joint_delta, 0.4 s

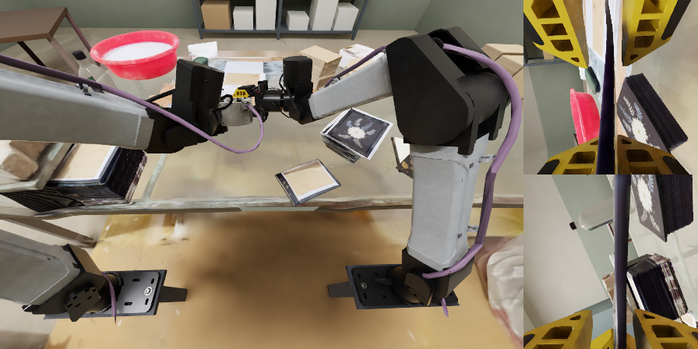R joints 26 127 82 31 -49 99, 457 54 167, 24 96 -16, -37 -6 -93, 26. L joints -39 94 53 13 -35 70, 408 106 181, 92 0 -38, -38 -5 -92, 4. Camera -18 -3 461, 58 -2 -81, -2 -100 1

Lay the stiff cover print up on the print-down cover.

R504507504492511507474 L500500500499500498496
